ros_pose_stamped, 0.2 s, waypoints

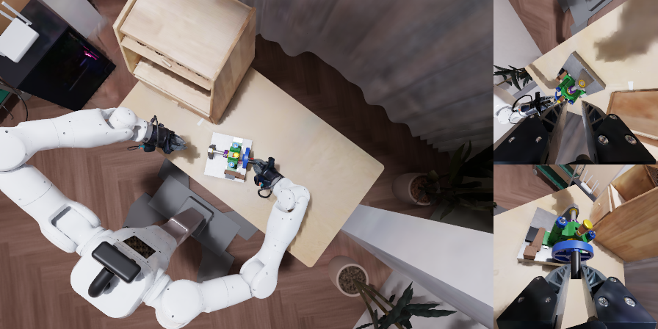R 503 -142 131, 9 74 -67, 79 35 50, 17. L 394 137 215, 24 -63 -74, 41 76 -51, 21. Camera 429 -148 1280, 4 3 -100, 58 -81 0
right_pose: {position: {x: 0.5031, y: -0.1415, z: 0.1306}, orientation: {x: -0.422, y: -0.809, z: -0.383, w: 0.143}}
right_gripper: {position: 0.0169}
left_pose: {position: {x: 0.3944, y: 0.1375, z: 0.2150}, orientation: {x: 0.161, y: 0.919, z: -0.309, w: 0.187}}
left_gripper: {position: 0.0212}

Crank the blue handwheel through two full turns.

right_pose: {position: {x: 0.5277, y: -0.1302, z: 0.1312}, orientation: {x: -0.422, y: -0.809, z: -0.384, w: 0.143}}
right_gripper: {position: 0.0000}
left_pose: {position: {x: 0.3943, y: 0.1373, z: 0.2150}, orientation: {x: 0.160, y: 0.918, z: -0.309, w: 0.187}}
left_gripper: {position: 0.0215}
